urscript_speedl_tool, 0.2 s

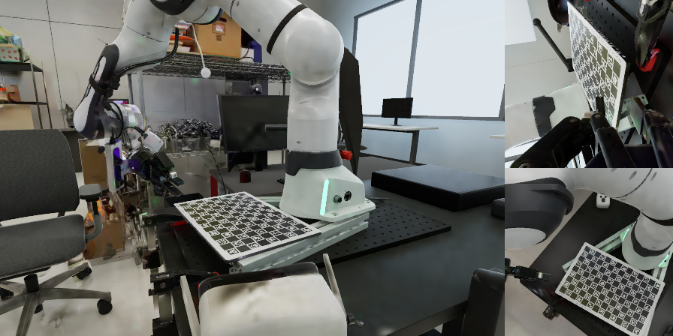R -194 198 687, 77 30 -57, -16 95 27, 32. Camera 273, 0 21 98, 100 0 0

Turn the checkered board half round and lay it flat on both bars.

speedl(in_tool([0.000, 0.000, 0.000, 0.00, 0.00, 0.00]), a=5)
rq_move(162)
